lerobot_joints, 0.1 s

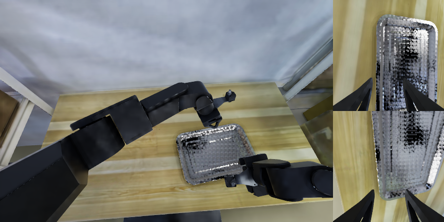R joints -11 59 66 -124 -5 27 61, 292 -229 118, 25 4 -97, 95 17 26, 47. L joints 40 1 -66 64 50 -24 -66, 473 -153 119, -15 -46 -88, -95 -18 26, 48. Torso joints 20. Base. Camera 221 24 647, 50 1 -87, -1 -100 -1
{"right_j1.pos": -10.7, "right_j2.pos": 59.3, "right_j3.pos": 66.0, "right_j4.pos": -123.6, "right_j5.pos": -5.2, "right_j6.pos": 26.8, "right_j7.pos": 61.1, "right_grip.pos": 47, "left_j1.pos": 39.8, "left_j2.pos": 0.5, "left_j3.pos": -66.0, "left_j4.pos": 64.4, "left_j5.pos": 49.6, "left_j6.pos": -23.9, "left_j7.pos": -65.7, "left_grip.pos": 48, "t1.pos": 20.0, "forward.pos": 0.0, "left.pos": 0.0, "turn_left.pos": 0.0}

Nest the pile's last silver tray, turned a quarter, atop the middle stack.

{"done": true}
